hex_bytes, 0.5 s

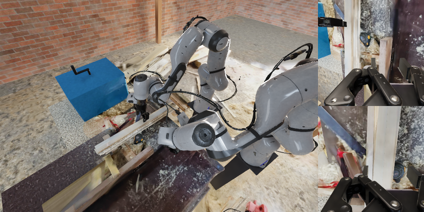R -124 821 595, -8 99 -6, 66 1 -75, 76. L 23 662 334, -32 87 38, 57 50 -66, 49. Camera 967, 0 76 65, 100 0 0

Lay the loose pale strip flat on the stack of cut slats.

7FD8057A5800800800254800800800800800800742
